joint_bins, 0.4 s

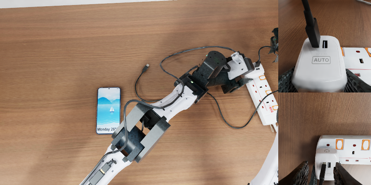R joints -20 135 131 -83 -1 60, 442 -403 121, 5 0 -100, -98 -17 -5, 29. L joints -48 163 127 16 29 10, 423 -332 40, 20 -93 -30, -98 -21 -1, 50. Camera 44 44 906, 35 -2 -93, -6 -100 0

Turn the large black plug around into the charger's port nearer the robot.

135 125 114 132 131 134 80 128 128 128 128 128 128 102
